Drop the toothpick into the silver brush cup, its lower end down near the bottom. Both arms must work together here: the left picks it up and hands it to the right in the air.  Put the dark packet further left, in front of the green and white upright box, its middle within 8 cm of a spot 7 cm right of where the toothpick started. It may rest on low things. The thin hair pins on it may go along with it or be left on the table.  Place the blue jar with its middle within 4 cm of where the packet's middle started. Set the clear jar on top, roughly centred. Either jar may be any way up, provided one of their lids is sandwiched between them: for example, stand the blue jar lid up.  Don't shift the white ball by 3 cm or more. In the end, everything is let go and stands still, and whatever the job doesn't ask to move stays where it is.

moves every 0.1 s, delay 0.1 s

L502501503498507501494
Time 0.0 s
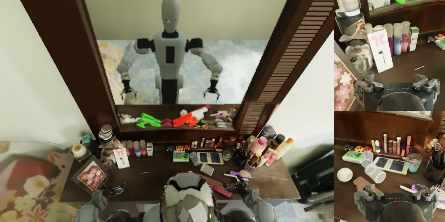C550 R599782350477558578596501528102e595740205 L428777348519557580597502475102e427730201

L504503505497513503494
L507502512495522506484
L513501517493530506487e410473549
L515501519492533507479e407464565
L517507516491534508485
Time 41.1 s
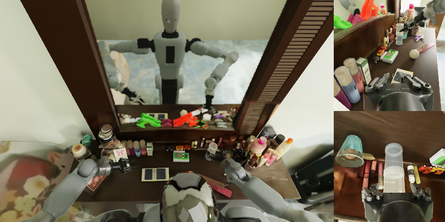C550 R581781400481558579403501476080e651719270 L460765366580550535540500408025e373701259

R504490487
R513486477501497499500
R522486469500493499500
R523487470499488498500
R520486474499485497500
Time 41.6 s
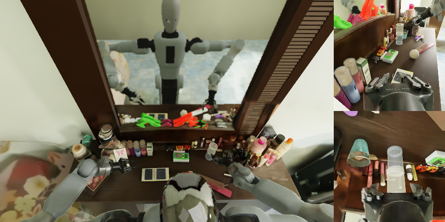C550 R586775390474557578405498470081e656690272 L460765366580550535540500408025e373701259

R515489482499489496500
R509488491500494497500
R500491496500497500500
R499496499
hold
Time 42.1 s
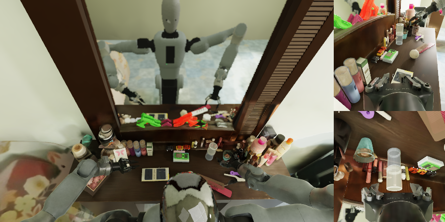C550 R590769383465558573410500457081e650657279 L460765366580550535540500408025e373701259

hold
hold
hold
hold
hold
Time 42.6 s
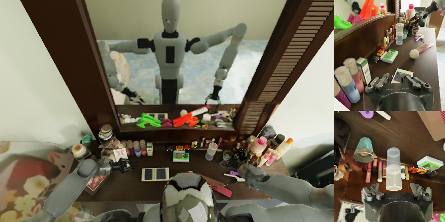C550 R590769383465558573410500457081e650657279 L460765366580550535540500408025e373701259

hold
hold
hold
hold
hold
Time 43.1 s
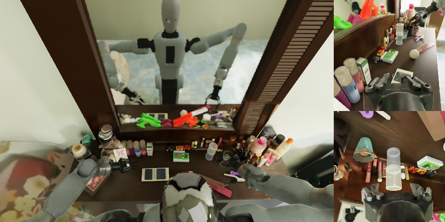C550 R590769383465558573410500457081e650657279 L460765366580550535540500408025e373701259

hold
hold
hold
hold
hold
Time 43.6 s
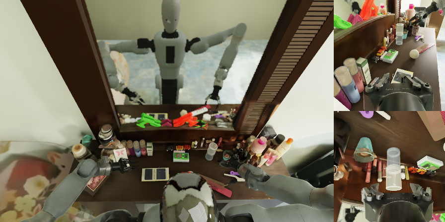C550 R590769383465558573410500457081e650657279 L460765366580550535540500408025e373701259

done
